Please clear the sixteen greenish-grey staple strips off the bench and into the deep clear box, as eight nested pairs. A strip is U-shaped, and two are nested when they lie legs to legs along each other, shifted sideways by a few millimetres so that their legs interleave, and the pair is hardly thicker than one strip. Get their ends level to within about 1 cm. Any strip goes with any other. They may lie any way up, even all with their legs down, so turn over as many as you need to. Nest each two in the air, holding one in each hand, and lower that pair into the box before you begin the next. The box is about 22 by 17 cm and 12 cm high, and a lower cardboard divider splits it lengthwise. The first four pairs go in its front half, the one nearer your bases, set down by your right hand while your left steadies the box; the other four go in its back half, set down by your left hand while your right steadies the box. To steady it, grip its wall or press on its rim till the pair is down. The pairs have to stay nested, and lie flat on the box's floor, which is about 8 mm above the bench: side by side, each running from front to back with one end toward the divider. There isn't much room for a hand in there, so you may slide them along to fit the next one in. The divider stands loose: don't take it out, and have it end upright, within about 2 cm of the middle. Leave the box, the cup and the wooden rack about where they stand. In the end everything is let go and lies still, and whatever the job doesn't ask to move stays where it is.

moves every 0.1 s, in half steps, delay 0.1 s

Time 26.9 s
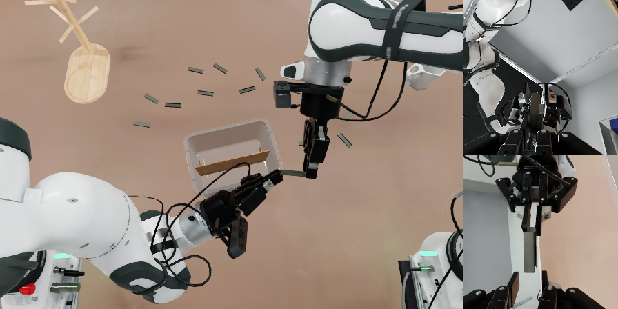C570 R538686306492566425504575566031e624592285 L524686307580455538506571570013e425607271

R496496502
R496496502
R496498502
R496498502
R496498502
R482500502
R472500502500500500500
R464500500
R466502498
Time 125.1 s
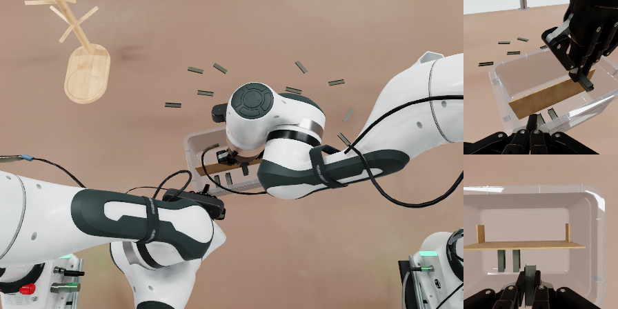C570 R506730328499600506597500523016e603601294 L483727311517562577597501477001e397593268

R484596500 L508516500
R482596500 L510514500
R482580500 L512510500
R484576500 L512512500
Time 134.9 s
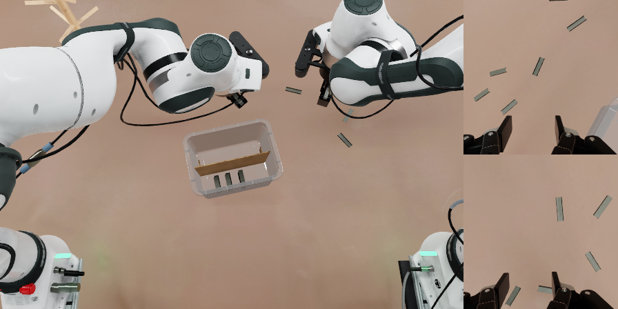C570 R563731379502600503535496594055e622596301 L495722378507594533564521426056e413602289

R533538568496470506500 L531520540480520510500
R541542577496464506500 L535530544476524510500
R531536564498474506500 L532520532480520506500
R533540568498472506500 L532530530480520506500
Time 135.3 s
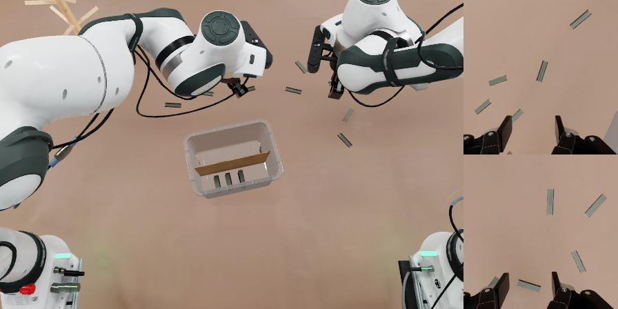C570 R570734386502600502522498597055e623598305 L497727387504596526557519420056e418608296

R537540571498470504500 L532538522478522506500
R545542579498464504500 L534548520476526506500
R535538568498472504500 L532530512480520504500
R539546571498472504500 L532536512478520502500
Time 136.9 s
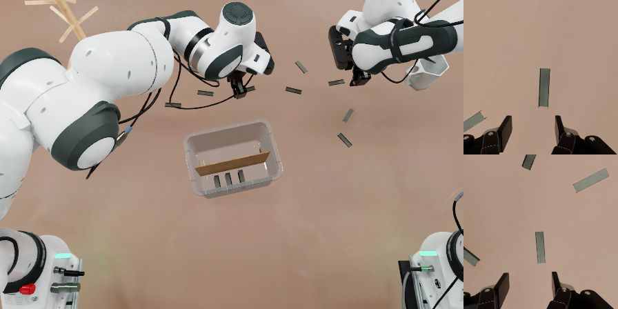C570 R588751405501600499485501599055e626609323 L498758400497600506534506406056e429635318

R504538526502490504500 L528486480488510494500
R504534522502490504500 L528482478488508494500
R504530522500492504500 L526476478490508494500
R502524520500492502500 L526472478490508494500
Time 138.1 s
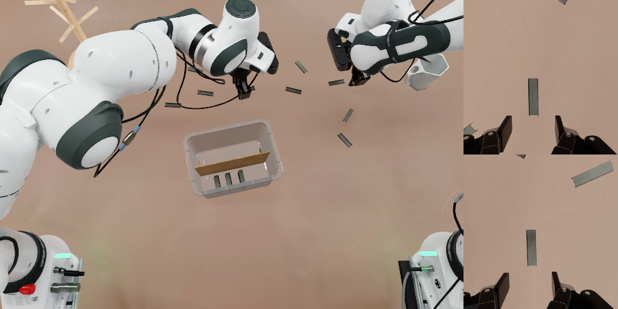C570 R589756408500600499480501598055e626613328 L503757398500600500530500405056e429638319

R498492498 L494498496
R498492496 L494500496
R498494494 L494500496
R498494494 L494500496
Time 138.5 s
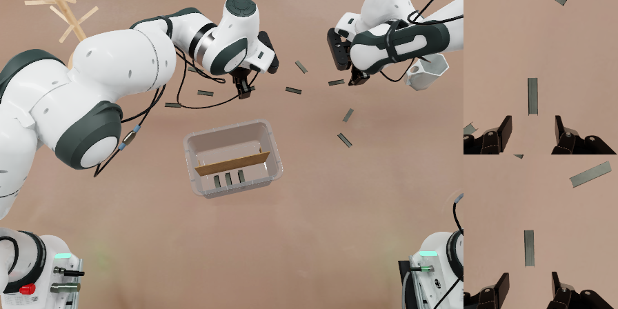C570 R589756409500600500480500598055e626613328 L503757398500600499530500405056e429637319

R500494494 L496500496
R500494494 L496500498
R502494494
R502494494
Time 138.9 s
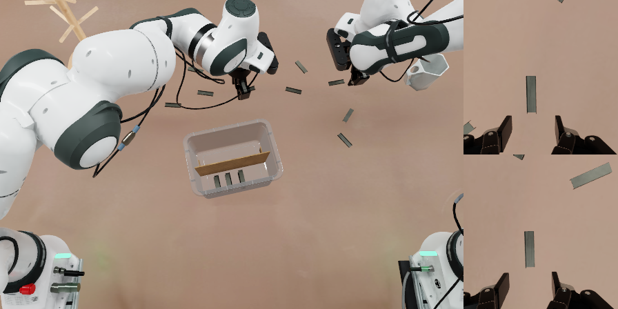C570 R588756409500600500480500598055e626613328 L502757397500600499530499405056e429637318

R502494494
R502494494
R502496494 L502500504
R502498494
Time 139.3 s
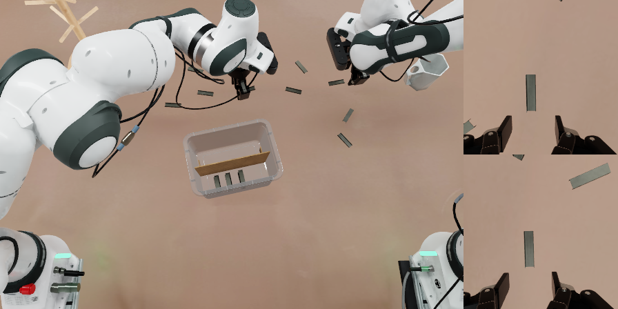C570 R588756409500600500480500598055e626613328 L502757397499600499530499405056e429637318

R502498494
R502500494
hold
hold
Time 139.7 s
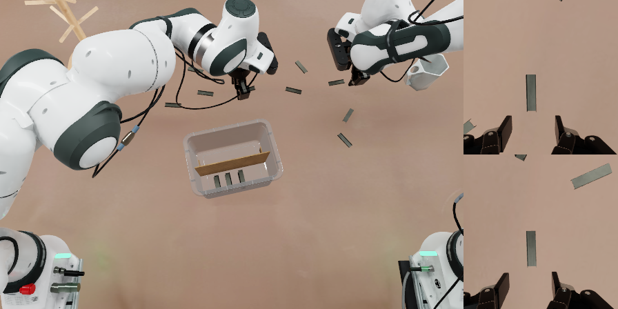C570 R589756408500600500480500598055e626613328 L502757397499600499530500405056e429637318

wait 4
R498508502 L500508502
R498514502 L498512504
R496520502 L498518504
R496522502 L498520506
R496526504 L500522504
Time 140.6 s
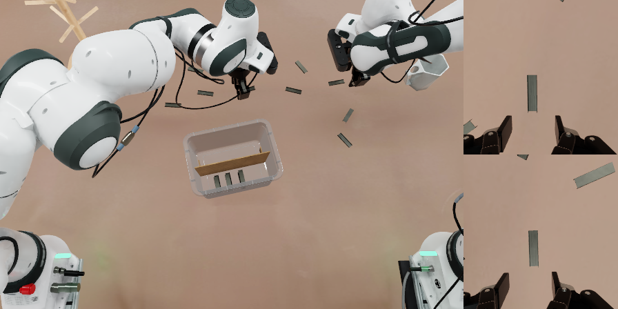C570 R589756407500600499480501598055e626613327 L502757397499600500530500405056e429637318

R494528506 L502524506
R494530508 L502524506
R494530510 L502524506
R494530510 L504522506
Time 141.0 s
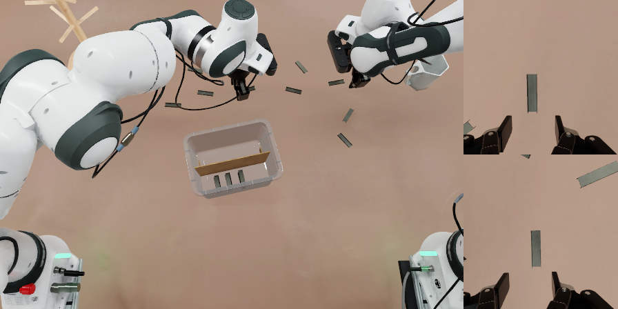C570 R589757407501600499480501598055e626613328 L501758397499600500530500405056e429637318

R494528512 L504520506
R492526512 L504516506
R492526512 L504514506
R492524512 L504512506
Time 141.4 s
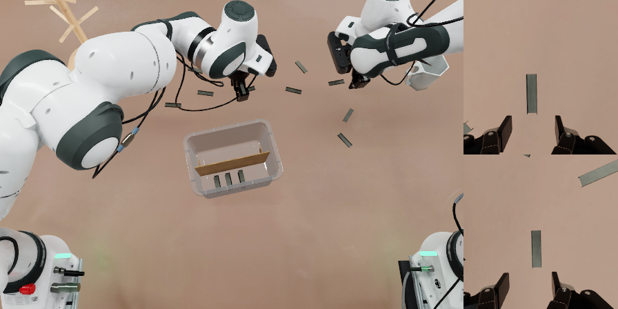C570 R589758407500600499480501598055e626613328 L501759397499600500530500405056e430638319

R494522512 L504512506
R496516512 L504512506
R498508512 L504510506
R500502510 L504504506
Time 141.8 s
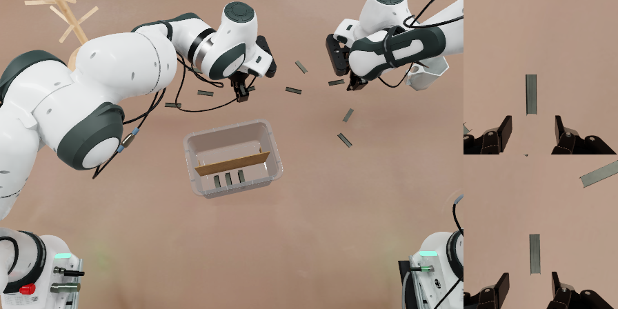C570 R588761407500600499480501598055e626615330 L501761397499600500530500405056e430638319

R500498508 L506500506
R502496502 L504498506
R502496498 L502498502
R502498496
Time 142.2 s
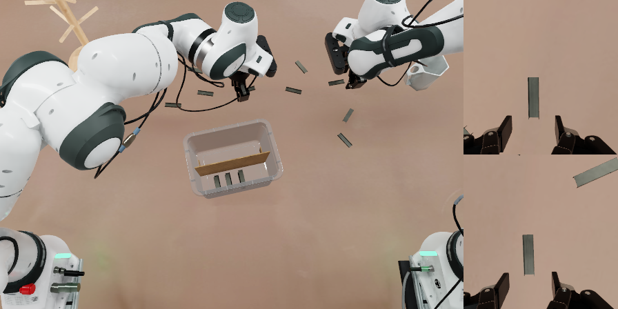C570 R588761409500600500481500598055e625616330 L502761398500600500530500405056e430639319

R502498496
R502498496 L500500496
R502498496 L500500496
R502498496 L500500496
R502498496 L500500496
R502498496
R502496496
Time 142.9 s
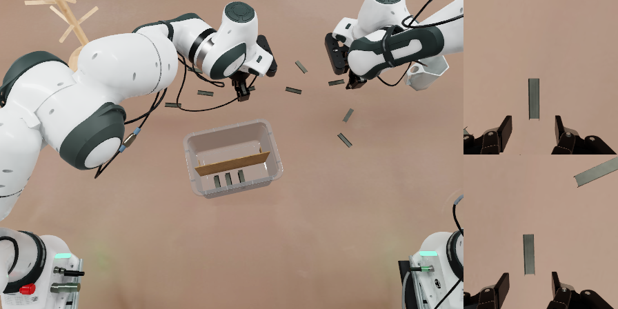C570 R588761408500600500481500598055e625616330 L502761398500600500530500405056e430639319

R502496498
R500496498
R500496498
R500496498
R500496498
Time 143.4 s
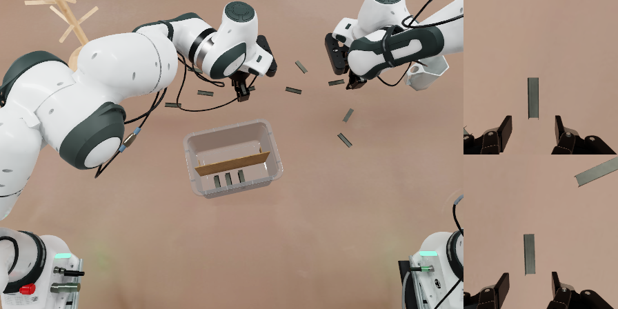C570 R588761408500600500481500598055e625616330 L502761398500600500530500405056e430639319

R500496498
R500496498
R500496498500500502460 L500500500502500500460
R500496498500500502460 L500500500502500500460
R500496498500500502460 L500500500502500500460
R500496498500500502462 L500500500502500500460
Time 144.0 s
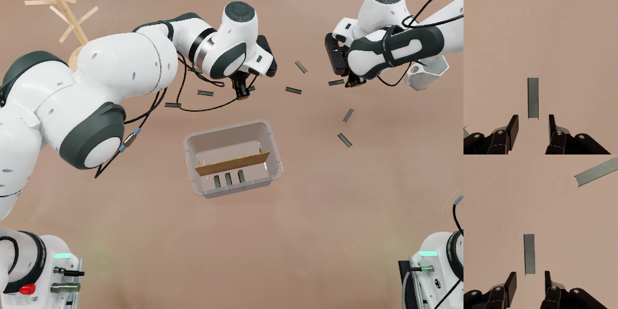C570 R588761408500600500481500598031e625616330 L502761398500600500530500405033e430639319

R500498498500500502477 L498502498500500500475
R500498496500500502486 L498502498500500500485
R500500496500500502486 L496502498500500500487
R500500496500500502486 L498502498500500500487
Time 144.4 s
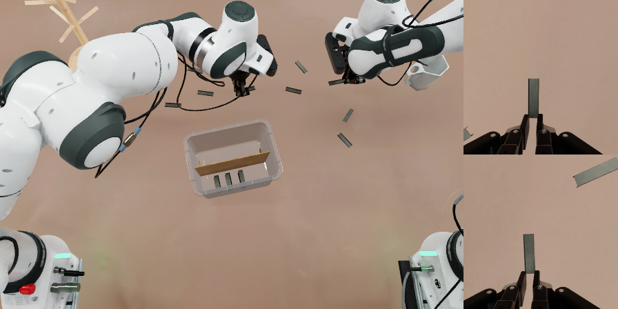C570 R588761408500600500481500598013e625616330 L502761398500600500530500405014e430639319

L496502498500500500487
L498502498
L496502498
L496502498
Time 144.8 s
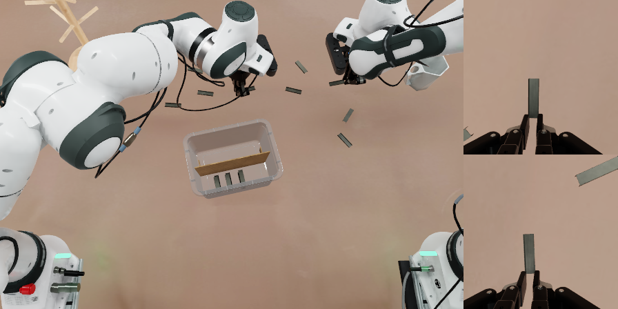C570 R588760408500600500481500598013e626615330 L502761398500600500530500405014e430639319

L498502498
R498472500492502506490 L498502498
R498442498484506512490 L498502498
R500436498482506512490 L498502498
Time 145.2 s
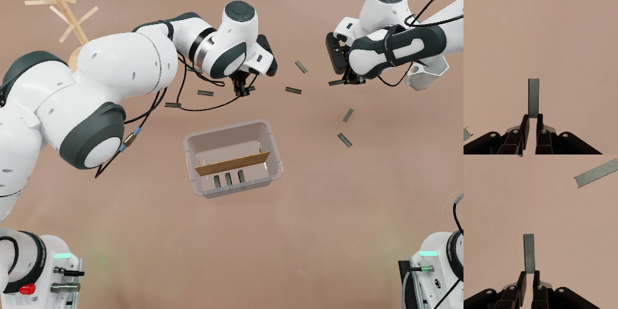C570 R588759407498600498482501598013e627615330 L502761398500600500530500405014e430639319

R500420498474508516490 L498502498
R496418494466510522490 L496502498
R488416488460512525490 L498502498
R486414490456514527490 L498502498
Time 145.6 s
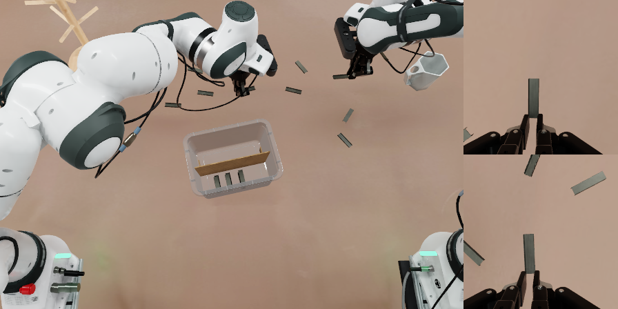C570 R588748405490598486487513598013e632611327 L502761398500600500530500405014e430639319

R484416488454514527490 L498472496504504498490
R482418486454514529490 L500444496506508496490
R478420482454514529490 L508418490512516492490
R476426482452514529490 L516394486516522490490
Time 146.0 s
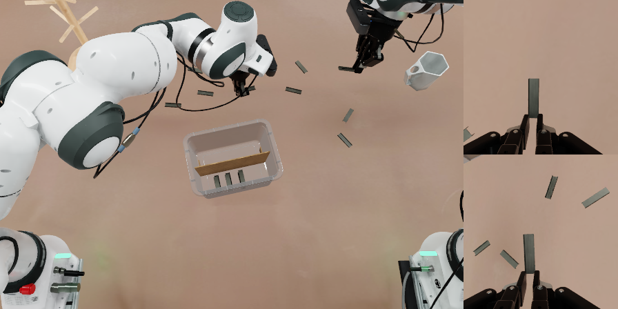C570 R588736401478592468492531595013e636611327 L502760398501600500530500405014e430639319

R472432480450514527490 L524384476520526490490
R470436480450514527490 L526386468522528492490
R468442476448514525490 L531394462524528494490
R468446472446516523490 L535402460524530494490
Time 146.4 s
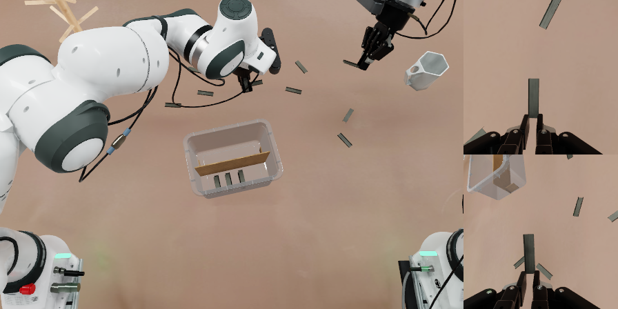C570 R586721394463577448493554584013e640612328 L508747396508599508519507402014e427628314

R468448466444516523490 L537408461524530494490
R469450464444514521490 L539410463526530494490
R469452458444512521490 L540410465526530494490
R469454456442512519490 L540410467526528494490
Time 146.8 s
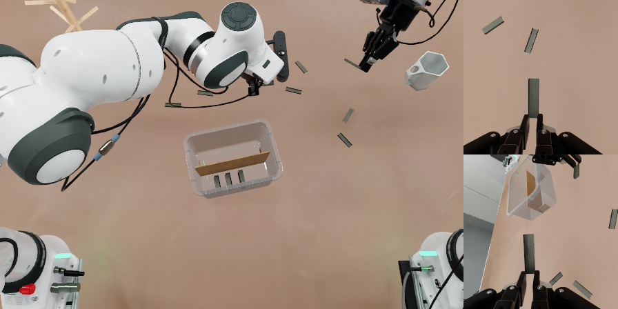C570 R583711385452557433491572568013e644615331 L515736390514597517506517402014e425620307

R469454454442510519490 L542408467528528496490
R471454452442510517490 L542408469528528496490
R471456450442508517490 L542408469530528496490
R473456446440506517490 L542406471530526496490
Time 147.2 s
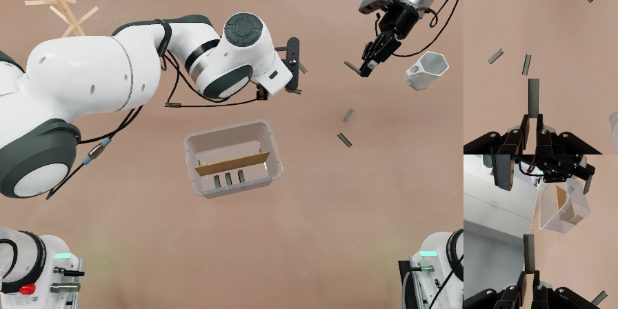C570 R579703376445533423486587547013e646619334 L523726384521594526494528404014e423615302

R473456442440504517490 L540406471530524498490
R475456440440504517490 L540406471530524498490
R475454440440502517490 L542406471530522498490
R477452440440502517490 L544406473530520496490
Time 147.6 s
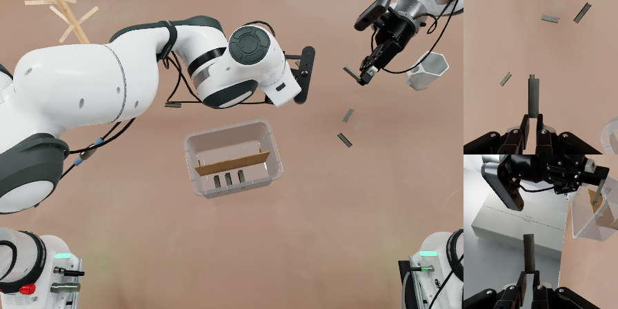C570 R575695366442507419479595523013e649621335 L530715378527590534481540410014e422611296

R477452440440500517490e508526518 L544406473530520496490
R479450442440498517490e506526518 L546406473532520496490
R479450442440496517490 L546406471532518496490
R479452444440494515490 L546406471532518496490
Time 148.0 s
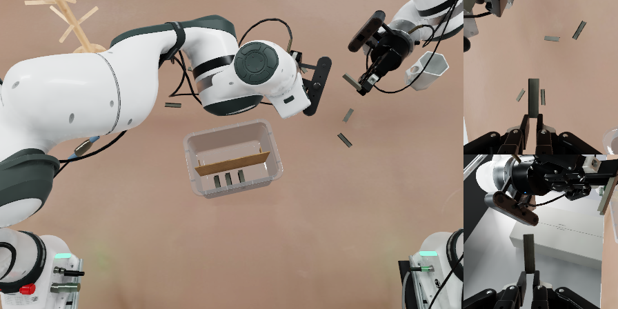C570 R572687355443480421470595497013e650622336 L538705373532585542471552419014e422608291

R479452446440492517490 L544404469532518498490e484480472
R479450446440492517490 L544404469532518498490
R481446450440490519490 L540400467532516498490
R481444452440490519490 L539398463532516496490
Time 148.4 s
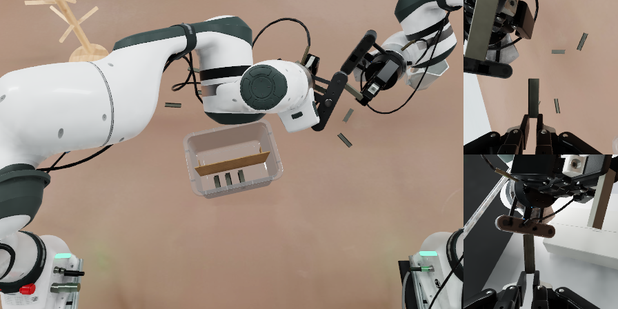C570 R569679344448455427463588471013e650623337 L545696366538578550462562431014e421606287

R488464476452490515490 L528410468526510496490
R494484498464492510490 L518424476520504496490
R500500518474496508490 L506440488514500498490
R502506530480496506490 L498450496510498498490
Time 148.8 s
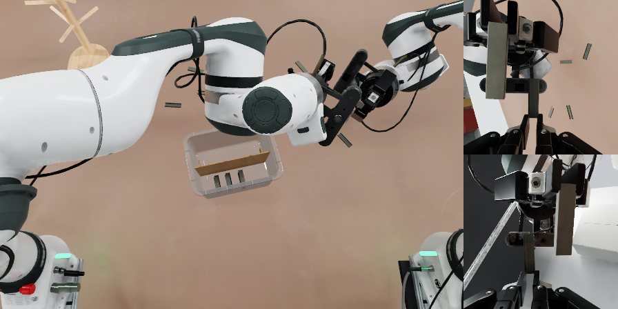C570 R567673337454438436460578453013e650625338 L550687359542573554458569441014e419604283

R502508530482496506490 L494454500510496500490
R500510530484496506490 L492454500508496500490
R500512532486496506490 L492452498508496500490
R500512532486496506490 L492452496508496500490
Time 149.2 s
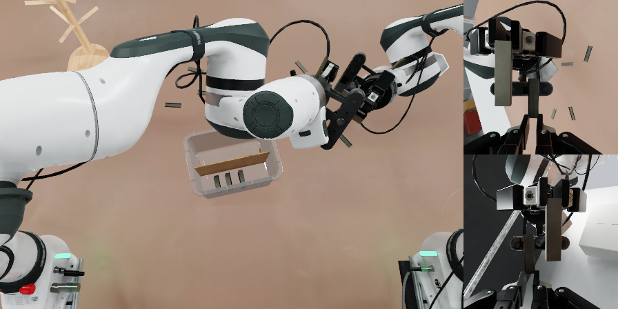C570 R567673338456434439459575449013e650627339 L551685358543572554457570442014e419604282

R500512532488496504490 L490456500508496500490
R500510530490496504490 L490462502508494500490
R500510528490496504490 L490466506508494500490
R500508526492498504490 L490468508508494500490
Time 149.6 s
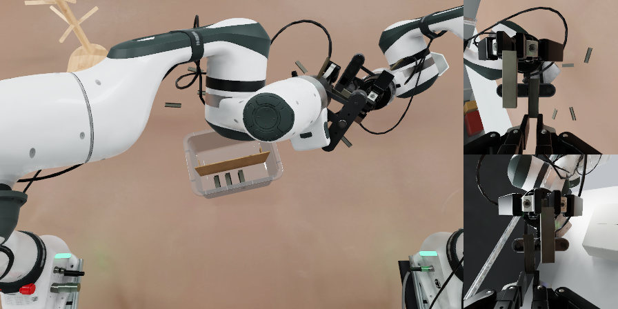C570 R567673339456433440459574447013e650629340 L551683356543572555457570443014e418603282

R498508526492498504490 L490468510508494498490
R498510522492498502490 L490468510506494498490
R498510516494498502490 L492470508506496498490
R498508508 L494478504
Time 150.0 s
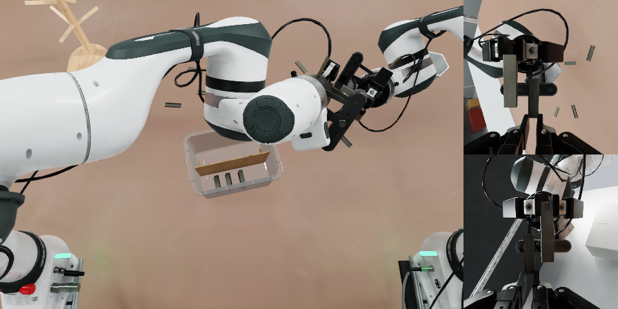C570 R567674341457431442458572445013e651631341 L550681357543570557458571444014e417603281

R500504502 L498490502
hold
R500498496 L500506500
R500496496 L502506500
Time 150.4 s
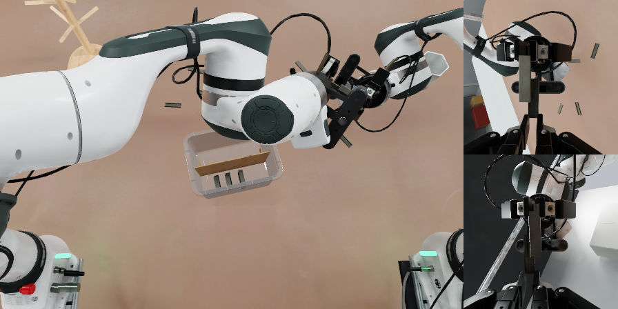C570 R567675342459429443458570443013e651634343 L550679357543569558459572444014e416602281

R500496496 L502504500
R500496496
R500496496 L504500500
R500496496 L504500500
R500496496 L504500500
R500496494 L504500500
R500496494 L504500500
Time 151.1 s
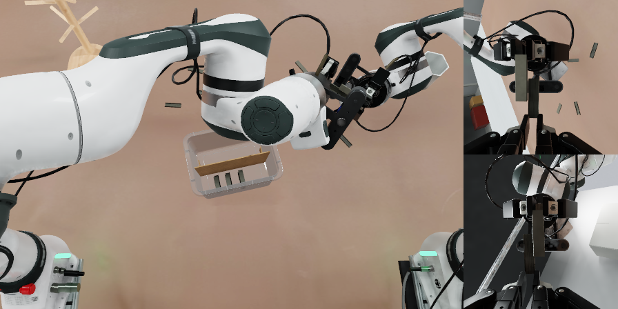C570 R567675343458429443458571443013e650633343 L549679357542569558458572444014e416602281

R498498494 L504500500
R498498494 L504500500
R498500494 L504500500
R500502496 L504500500
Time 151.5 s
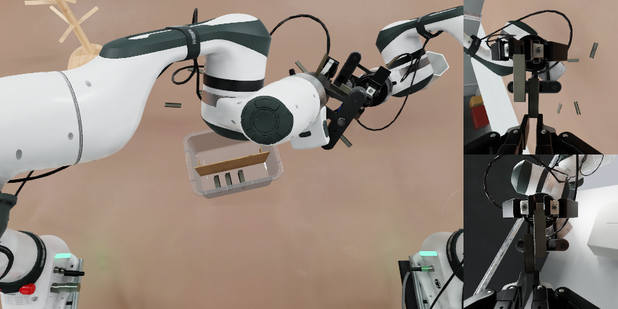C570 R567674342458430442458571444013e650632342 L549679357542569558458572444014e416602281

L504500500
L504500500
L504500500
hold
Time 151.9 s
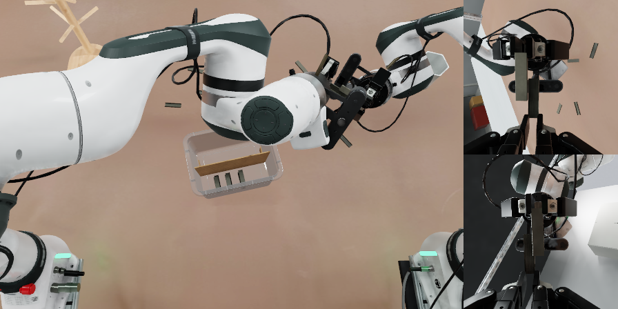C570 R567674342458430443459571443013e650632342 L550679357543569558458572444014e416602281

hold
R490506506502502498490
R484510508502504496490
R478514510502504496490
R480512510502504496490
R484512512
R490510516
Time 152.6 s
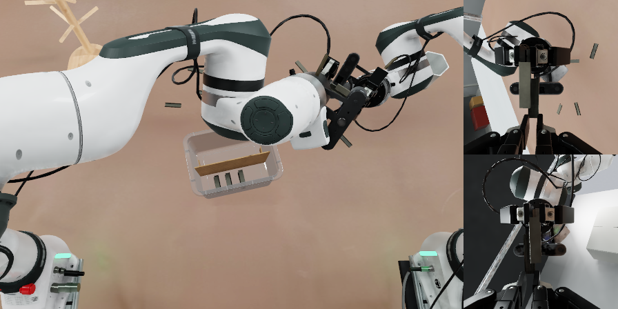C570 R565675343455431444458572444013e650632342 L550679357543569558458572444014e416602281

R494510516
R494510518
R492512518
R492514516
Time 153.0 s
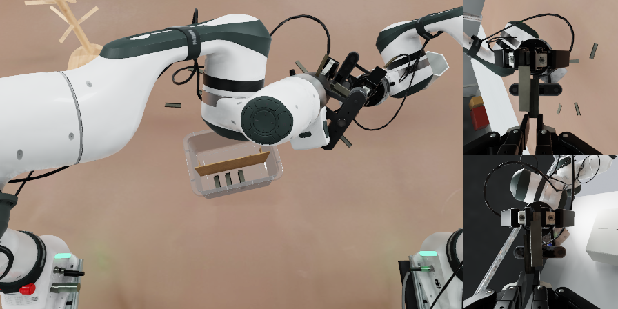C570 R564676344454431444458572445013e650632342 L550679357543569558458572444014e416602281

R492516512
R492514510
R494514510
R496512512
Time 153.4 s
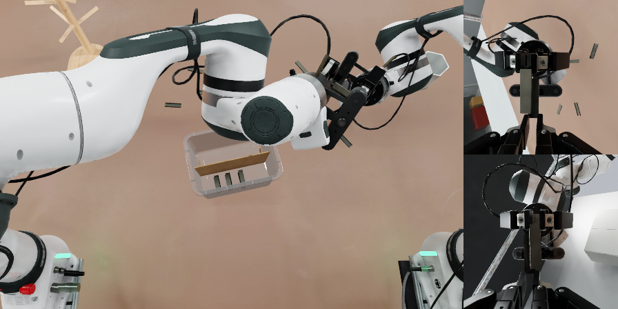C570 R564676344454431444458573446013e649632342 L550679357543569558458572445014e416602281

R496512512
R496512512
R496512512
R498510510
R500510506
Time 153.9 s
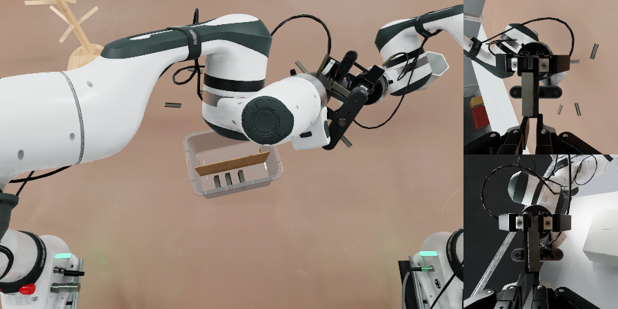C570 R563676345454432443459574446013e649633343 L550679357543569558458572445014e416602281

R502506504
R502504500
hold
R504496498
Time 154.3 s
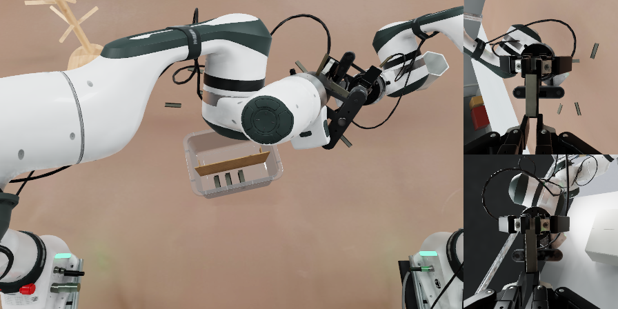C570 R563678346454431444458572445013e649635344 L550679357543569558458572445014e416602281

R504494498
R504494498
R504494496
R502496496
R502496496
R502496496
R502496496
R502496496
R502496496
R502498498
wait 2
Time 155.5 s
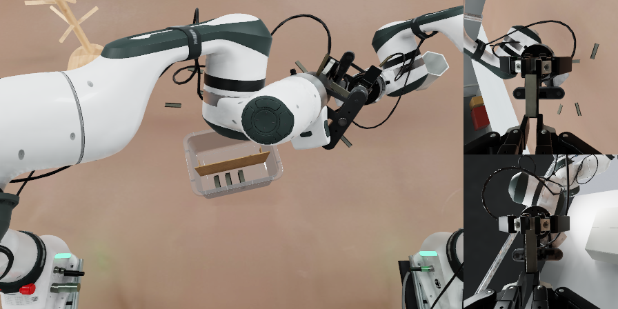C570 R563678346455431443459572445013e649635344 L550679357543569558459572445014e416602281

R500498498500500498518
R500498498500500498518
R500498498500500498518
R500498498500500498510
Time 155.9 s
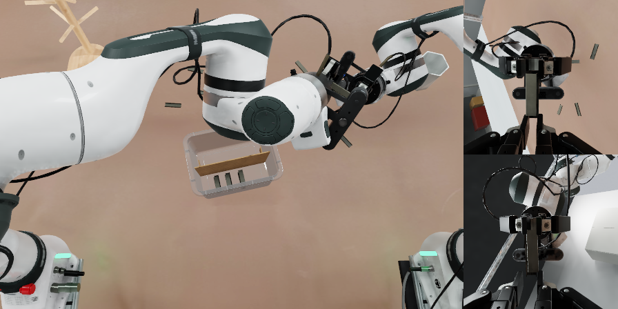C570 R563678346455431443458572445027e649635344 L550679357543569558458572445014e416602281

L496500504
L496500504
L496500504
L496500504
